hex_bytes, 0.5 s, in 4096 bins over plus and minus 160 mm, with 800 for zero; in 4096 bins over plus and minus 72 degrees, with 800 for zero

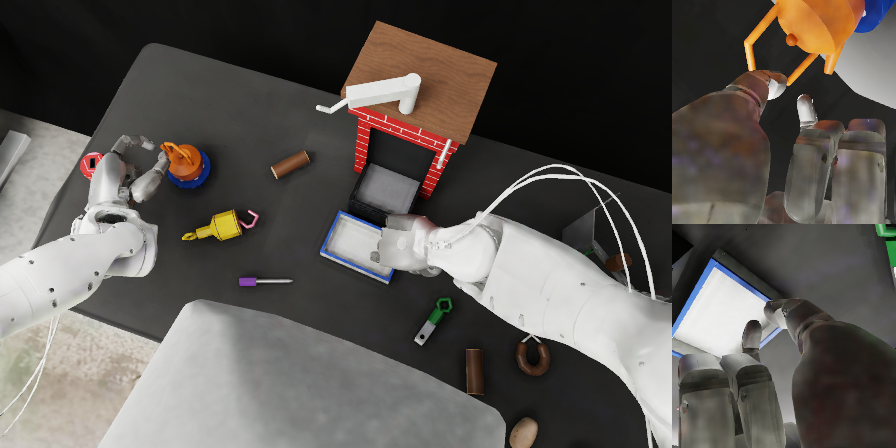R 109 822 206, 8 98 17, 88 1 -47, 12, tips -42 -88 192, -40 -103 191, -22 -78 96, -3 -81 91, 17 -87 82. L -324 770 399, 50 51 70, -83 6 55, 19, tips -40 88 192, -38 113 192, -17 82 97, 2 84 90, 22 86 82. Camera 875, 0 95 32, 100 0 0

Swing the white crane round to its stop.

800800800800800800DA48008008008008008008008008008008008008008008007FE8057917FF801801C59800800800800800800800800800800800800800800800
